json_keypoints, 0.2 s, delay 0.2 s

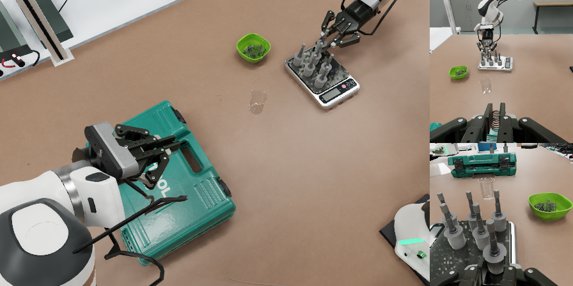R 565 -648 49, -3 89 -45, 100 3 -1, 26. L 410 -60 268, 5 -89 -45, -100 -6 0, 14. Camera 152 15 810, 36 -24 -90, -53 -85 1
{"right": {"points": [568.8, -755.4, 103.8, 541.9, -649.2, 49.6, 587.7, -647.6, 49.3]}, "left": {"points": [403.4, 47.0, 322.2, 392.8, -60.9, 268.1, 426.6, -58.9, 268.0]}}

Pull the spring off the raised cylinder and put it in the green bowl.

{"right": {"points": [569.0, -756.5, 104.9, 534.4, -650.8, 50.6, 595.2, -648.6, 50.2]}, "left": {"points": [412.7, -4.9, 313.0, 409.3, -112.2, 258.5, 429.3, -111.0, 258.6]}}
